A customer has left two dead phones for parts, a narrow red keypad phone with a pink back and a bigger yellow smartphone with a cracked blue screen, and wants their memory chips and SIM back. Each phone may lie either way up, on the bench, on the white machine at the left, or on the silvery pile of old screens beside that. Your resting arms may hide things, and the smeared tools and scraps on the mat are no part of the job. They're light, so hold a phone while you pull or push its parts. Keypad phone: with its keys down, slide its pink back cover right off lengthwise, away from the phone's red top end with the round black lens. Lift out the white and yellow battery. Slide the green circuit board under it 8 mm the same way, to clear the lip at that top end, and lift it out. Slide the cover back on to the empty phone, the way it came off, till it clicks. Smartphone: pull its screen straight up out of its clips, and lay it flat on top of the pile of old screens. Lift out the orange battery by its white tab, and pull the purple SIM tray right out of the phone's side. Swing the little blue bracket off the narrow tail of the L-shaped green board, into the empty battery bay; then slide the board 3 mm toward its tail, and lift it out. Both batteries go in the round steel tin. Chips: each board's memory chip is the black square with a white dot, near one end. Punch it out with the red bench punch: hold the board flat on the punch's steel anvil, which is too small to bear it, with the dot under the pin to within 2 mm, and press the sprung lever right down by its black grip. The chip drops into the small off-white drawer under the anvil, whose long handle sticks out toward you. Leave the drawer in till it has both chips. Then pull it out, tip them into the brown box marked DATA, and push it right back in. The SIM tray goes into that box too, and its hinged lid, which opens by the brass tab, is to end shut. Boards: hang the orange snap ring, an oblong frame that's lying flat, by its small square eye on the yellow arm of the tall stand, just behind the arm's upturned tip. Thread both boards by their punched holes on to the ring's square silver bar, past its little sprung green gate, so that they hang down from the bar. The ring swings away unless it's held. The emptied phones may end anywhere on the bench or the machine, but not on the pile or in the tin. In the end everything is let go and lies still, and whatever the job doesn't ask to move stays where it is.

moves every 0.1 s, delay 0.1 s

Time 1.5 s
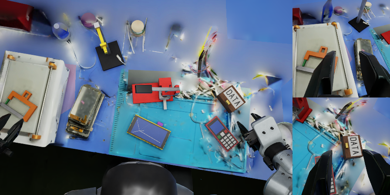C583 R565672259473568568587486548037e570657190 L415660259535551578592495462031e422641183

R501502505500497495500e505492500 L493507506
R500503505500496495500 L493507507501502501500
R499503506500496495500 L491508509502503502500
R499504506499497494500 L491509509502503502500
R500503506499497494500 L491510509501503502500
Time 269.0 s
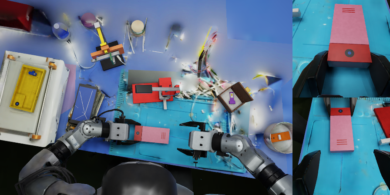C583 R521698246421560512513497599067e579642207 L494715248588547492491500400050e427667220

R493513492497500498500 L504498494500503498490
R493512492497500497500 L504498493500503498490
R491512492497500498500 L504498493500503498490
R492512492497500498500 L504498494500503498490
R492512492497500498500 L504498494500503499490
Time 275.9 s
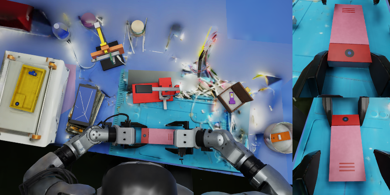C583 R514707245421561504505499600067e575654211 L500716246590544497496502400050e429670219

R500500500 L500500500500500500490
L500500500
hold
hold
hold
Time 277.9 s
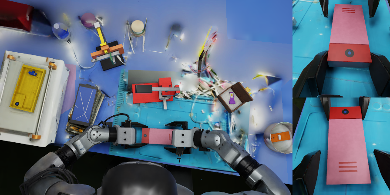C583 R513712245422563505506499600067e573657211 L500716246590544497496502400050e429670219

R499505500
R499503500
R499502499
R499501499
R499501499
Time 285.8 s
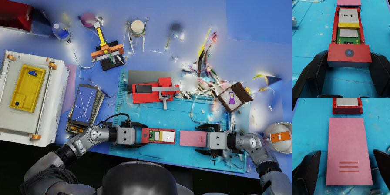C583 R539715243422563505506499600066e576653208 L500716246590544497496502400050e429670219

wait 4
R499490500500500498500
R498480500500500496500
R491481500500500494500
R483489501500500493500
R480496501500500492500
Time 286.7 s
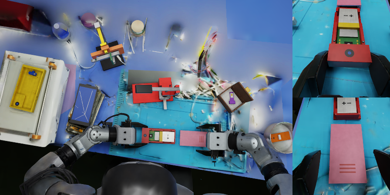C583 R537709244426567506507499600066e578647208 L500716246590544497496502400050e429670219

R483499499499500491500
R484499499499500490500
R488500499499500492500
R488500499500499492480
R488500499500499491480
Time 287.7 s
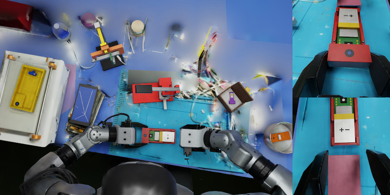C583 R524707245442581504507500600047e578645213 L500716246590544497496502400050e429670219

R493500499500499494500
R493500499500500494500
R492500500501500495500
R494500499501500495500
R495500499501499496500
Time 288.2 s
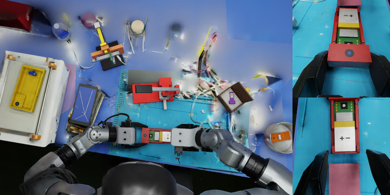C583 R521707245448585504507500600047e576648217 L500716246590544497496502400050e429670219

R495499500501499496500
R495499500501499496500
R496499500501499496500
R496499499501499497500
R496499500501500497500
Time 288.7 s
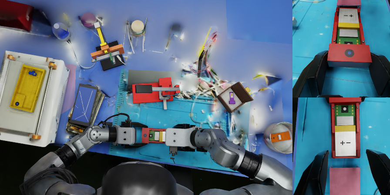C583 R519706245452588503507500600047e575651220 L500716246590544497496502400050e429670219

R495499500
R495499500501499497500
R495499500
R495499500500499497500
R496499500
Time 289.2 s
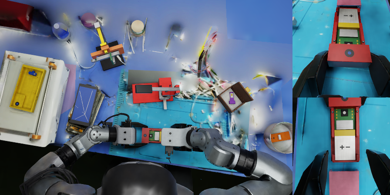C583 R517706245455589503507500600047e573653223 L500716246590544497496502400050e429670219

R496499500501500497500
R496499500501499497500
R497499500
hold
hold
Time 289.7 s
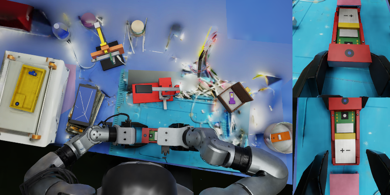C583 R516706245458591503507500600047e571654225 L500716246590544497496502400050e429670219

hold
hold
hold
hold
hold
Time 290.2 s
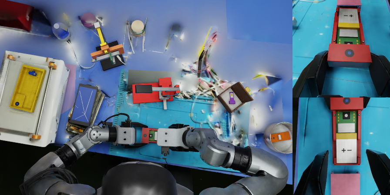C583 R516706245458591502506500600047e571654225 L500716246590544497496502400050e429670219

hold
R499503501
R499506501
R499508501
R499509501
R499508500
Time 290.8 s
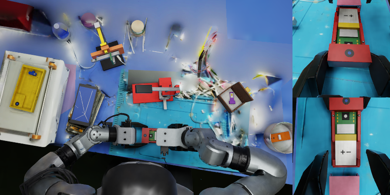C583 R515708245458591503506499600047e570655225 L500716246590544497496502400050e429670219

R499508500
R500507500
R500507500
R500506499
R500505499
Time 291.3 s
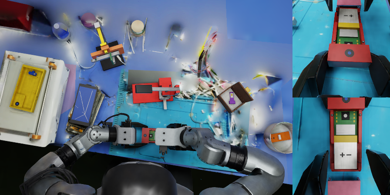C583 R514710245458591503506499600047e570656225 L500716246590544497496502400050e429670219

R500505499
R501505500
R500506499
R501506499
R501506499
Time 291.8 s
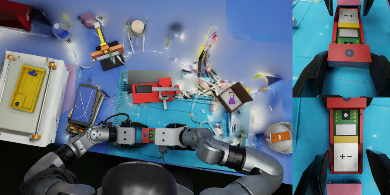C583 R514712245458591503506499600047e569657225 L500716246590544497496502400050e429670219

R501506500
R501506500
R500505499
R500504499
R500502499
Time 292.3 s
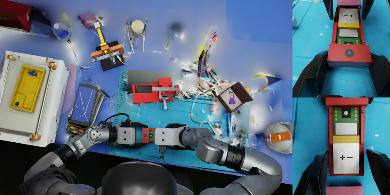C583 R514714245458591503506499600047e569657225 L500716246590544497496502400050e429670219

R501502499
hold
hold
hold
hold
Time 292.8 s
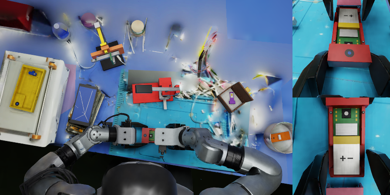C583 R514714245458591503506499600047e569658225 L500716246590544497496502400050e429670219

R501501499499501500471
R501500500500500500471
R500500500500500500482
R500500500500500500485
R500500500500500500485
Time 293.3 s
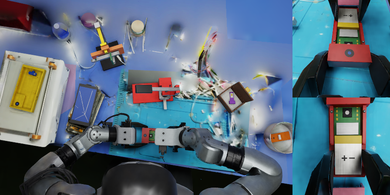C583 R514714245458591503506499600033e569657225 L500716246590544497496502400050e429670219

R500500500500500500485
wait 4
R501489501
R501478501
R505478505500503500490
R508485508500505501490
R511492511499507501490
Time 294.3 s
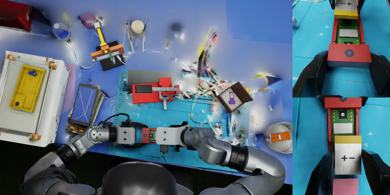C583 R516709247459591505509498600033e571655225 L500716246590544497496502400050e429670219

R510493512500506502490
R510494513500507502490
R511494512500507501490
R510494512500506501490
R511495511500506501490
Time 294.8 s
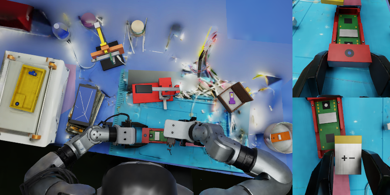C583 R521707252458590509518498598033e573652222 L500716246590544497496502400050e429670219

R512495511500506502490
R513495511500507502490
R513495512500507502490
R513495512500507502490
R513495513501507501490
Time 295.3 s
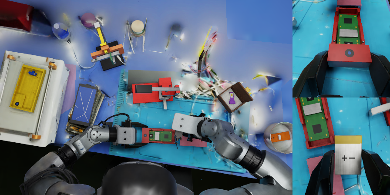C583 R527706255458590513527499596033e575650220 L500716246590544497496502400050e429670219

R513494512501507501490
R513494511501507502490
R515495510500507502490
R515495511501507502490
R515494511501507502490
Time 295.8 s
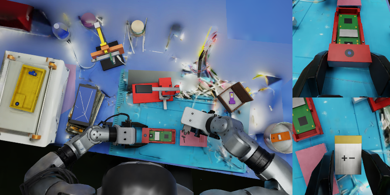C583 R534705259459589517536499593033e576647217 L500716246590544497496502400050e429670219

R515494511501507502490
R515494511501507502490
R514494510501506502490
R515494509501507501490
R516494508501507501490
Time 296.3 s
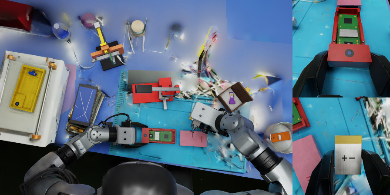C583 R539704261459589521544499590033e577645215 L500716246590544497496502400050e429670219

R517494508501507502490
R517494509501507502490
R517493510502507502490
R517493509502508502490
R516494508501507502490
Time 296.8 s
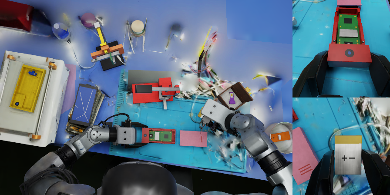C583 R547703263460588525553500585033e578643212 L500716246590544497496502400050e429670219

R516493508502507502490
R517493507502507501490
R518493506502507501490e501499492
R518493508502507502490e501501493
R519493508502507501490
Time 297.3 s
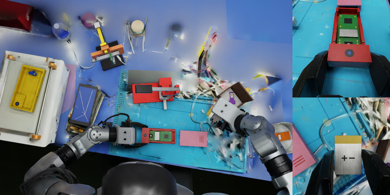C583 R554703263460587528561502579033e579641210 L500716246590544497496502400050e429670219

R521493508502507500490
R519493507502507501490
R519493506502508501490
R518493505502507502490
R519493504502507501490
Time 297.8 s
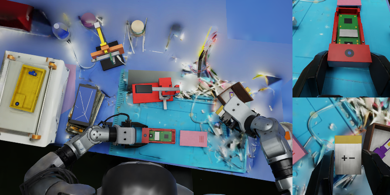C583 R561702263463587532567501574033e579641208 L500716246590544497496502400050e429670219

R519493504503507501490
R519493504502507501490
R519492505503507501490
R520492505502508501490
R514493503502506501490
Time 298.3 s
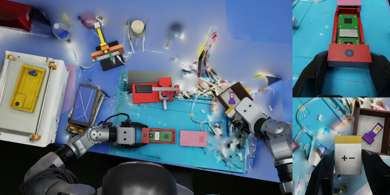C583 R568702263465587536574501567033e579640205 L500716246590544497496502400050e429670219

R514493503502505501490
R515494502502505501490
R519494502502507501490
R519493501503507501490
R519493501503507501490
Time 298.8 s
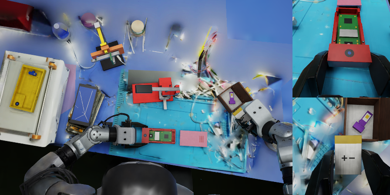C583 R575702261468586539579502561033e579639203 L500716246590544497496502400050e429670219

R519493502503507501490
R519493503503508501490
R514494502502506501490
R514495501502506501490
R515495499502506502490e499504495
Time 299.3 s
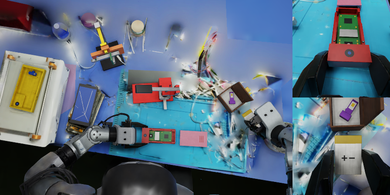C583 R581701260471586543584501555033e579639202 L500716246590544497496502400050e429670219

R519495498502508501490
R520495498502507500490
R521494498502507499490
R521495497503507500490
R520495497503507500490
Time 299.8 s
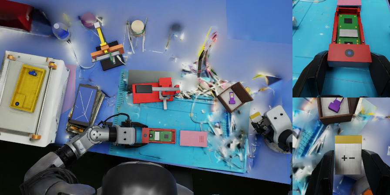C583 R588701257474585546588502547033e579641200 L500716246590544497496502400050e429670219

R516495499502506500490
R515495499502506500490
R516496497502506500490
R519495496503507500490
R520495495503508500490
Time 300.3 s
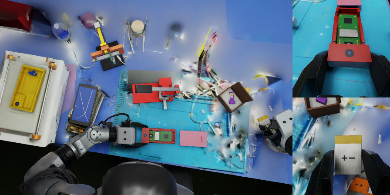C583 R593701255477584549592501540033e579641199 L500716246590544497496502400050e429670219

R520495495503508500490
R518495495502507501490
R517495496502507501490
R514495497502506500490
R513495498503506500490
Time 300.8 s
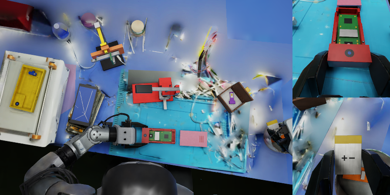C583 R600701252482584552595501532033e578642198 L500716246590544497496502400050e429670219

R512495498503505500490
R513496497503506500490
R512495497502505500490
R511495497502505500490
R511495497502505500490
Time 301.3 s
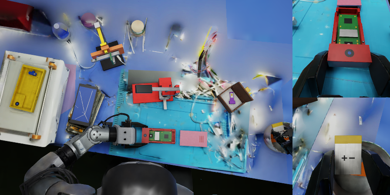C583 R603701250485583554596500527033e578642197 L500716246590544497496502400050e429670219

R510496498502504500490
R509496498502504500490
R508496498502504500490
R508496498502503500490
R508496499502503500490
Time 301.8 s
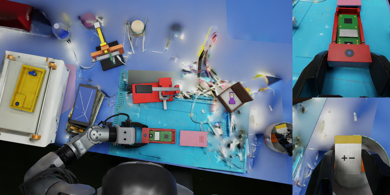C583 R605701249487582555597500524033e578643197 L500716246590544497496502400050e429670219

R508496498502504500490
R507496498502503500490
R508496499502503500490
R508496499502503500490
R508496499501503500490
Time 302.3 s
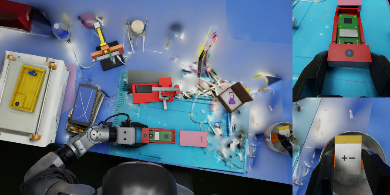C583 R607700248488582556598500521033e578643196 L500716246590544497496502400050e429670219

R507497498501503500490
R508497497501504500490
R507497497501503500490
R506496498
R505496499
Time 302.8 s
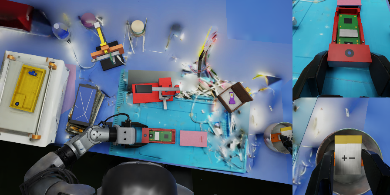C583 R609701247490582557598500518033e578643197 L500716246590544497496502400050e429670219

R504496500
R504496501
R504496501
R503497501
R503497500
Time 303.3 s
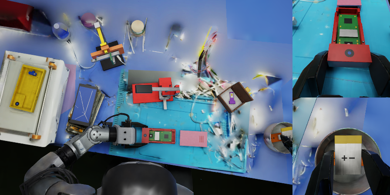C583 R609700247490582557598500518033e578644197 L500716246590544497496502400050e429670219

R503497500
R503497500
R504497499
R504497499
R503497500
R503497500
R503497500
R503497499
R504497499
R503497500
R504497500
R503497500
R503497500
R503497499
R504497499
R503497500
R504497500
R503497500
R504497499
R503497499
R503497499
R503497499
R503497500
R503497500
R503497500
R503497500
R503497500
R503497500
R503497500
R503497500
R503497500
R503497500
R503497500
R503497500
R503497500
R503497500
R503497500
R503497500
R503501501
R504505501
R503509500
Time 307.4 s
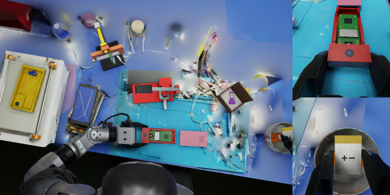C583 R609701248490580559599500517033e578644197 L500716246590544497496502400050e429670219

R503511497
R502510497
R502508498
R502507498
R502506498
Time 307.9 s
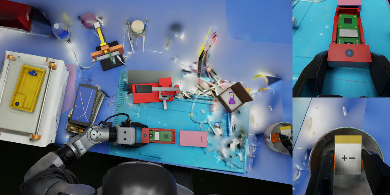C583 R610704248490581558599500517033e577647199 L500716246590544497496502400050e429670219

R501506497
R501506497
R501506498
R501505499
R501505498
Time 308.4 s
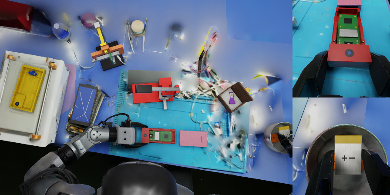C583 R610707248490581558599500517033e577649200 L500716246590544497496502400050e429670219

R500505498
R500506498
R500505498
R501505498
R501505498
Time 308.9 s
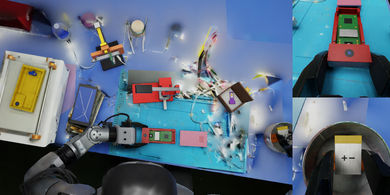C583 R610708248490581558599500517033e576651201 L500716246590544497496502400050e429670219

R501505498
R501505498
R500504498
R500502498
R500501498499500500514
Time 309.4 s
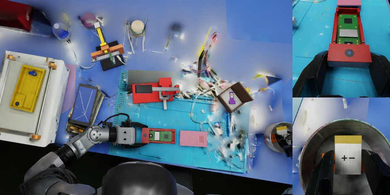C583 R610710248490581558599500517033e576652203 L500716246590544497496502400050e429670219

R501501498499501500508
R501501498499500499506
R500501498
hold
hold
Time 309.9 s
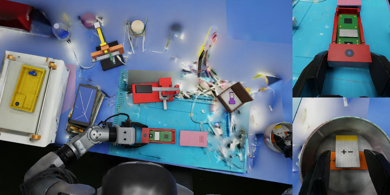C583 R610711247490581558599499517041e576651202 L500716246590544497496502400050e429670219

hold
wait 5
R501482501
R500464501
R493465504502498501500
R484477510504496501500
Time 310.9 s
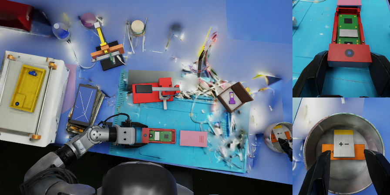C583 R611703244491583554598499518041e577646198 L500716246590544497496502400050e429670219

R482486510504495501500
R484487507502494499500
R485488507502494499500
R485492506502494499500
R484495505502494499500
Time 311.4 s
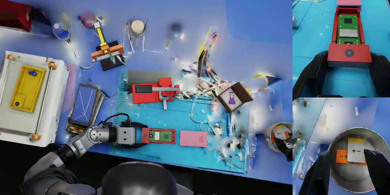C583 R603699246487583554596498526041e578640193 L500716246590544497496502400050e429670219

R484497504501494499500
R483497504501493499500
R484498504501493499500
R484498503501493499500
R487498503501494498500
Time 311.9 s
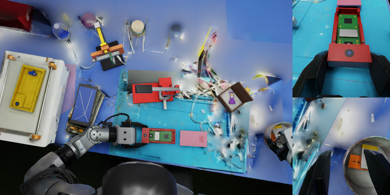C583 R597700246483584552594498535041e577638191 L500716246590544497496502400050e429670219

R487498502501494498500
R486498502501494498500
R485499502501494498500
R484499503501493498500
R485499502500493498500
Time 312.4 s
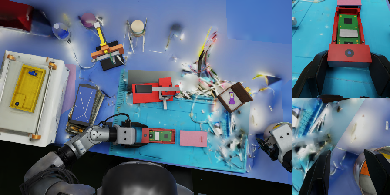C583 R589700246478584549590497544041e577636190 L500716246590544497496502400050e429670219

R485499501500493497500
R488499502500494498500e499502496
R487499502501494498500e499503496
R487499501501494498500
R484499501500493498500
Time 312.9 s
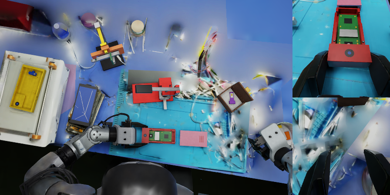C583 R582701246475586545585496553041e577635190 L500716246590544497496502400050e429670219

R485499502501493498500
R485500502500493498500
R485501500500493498500
R487501499500494498500
R486501499500495498500
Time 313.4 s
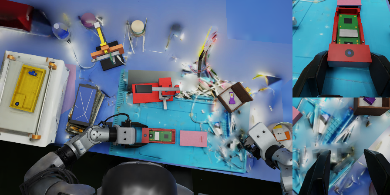C583 R575701247472586542579495561041e577634190 L500716246590544497496502400050e429670219

R486501500500494498500
R484501500500493498500
R484502499500493498500
R483501500500493498500
R483501500499493498500
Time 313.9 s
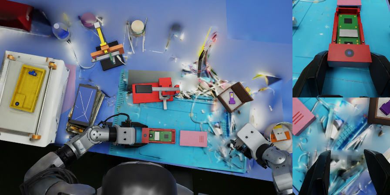C583 R568702246471588538573495569041e577633191 L500716246590544497496502400050e429670219

R486501501500494498500
R486501500500494499500e500504502
R486501500500494499500
R484501500500494498500
R483502499500493498500
